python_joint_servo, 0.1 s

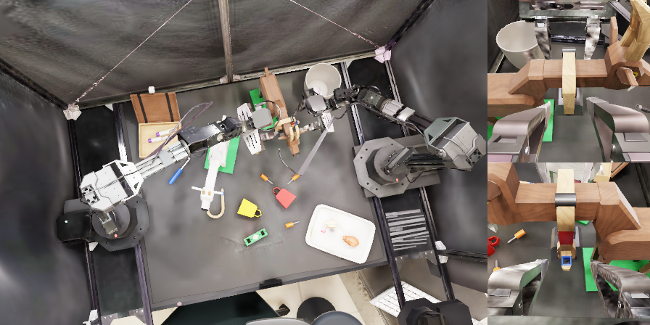R joints -58 -12 48 64 48 -106, 191 -181 153, -7 76 -64, 100 9 1, 49. L joints 22 16 4 -27 23 34, 179 -90 202, 8 -76 -65, -99 -10 0, 39. Camera -89 61 1346, 15 -4 -99, -19 -98 1
right.servo_j([-1.007, -0.210, 0.837, 1.125, 0.844, -1.850])
right.gripper.move(0.049)
left.servo_j([0.380, 0.279, 0.064, -0.480, 0.396, 0.586])
left.gripper.move(0.039)

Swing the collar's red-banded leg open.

right.servo_j([-0.981, -0.193, 0.837, 1.147, 0.819, -1.862])
right.gripper.move(0.050)
left.servo_j([0.378, 0.299, 0.049, -0.485, 0.389, 0.588])
left.gripper.move(0.040)
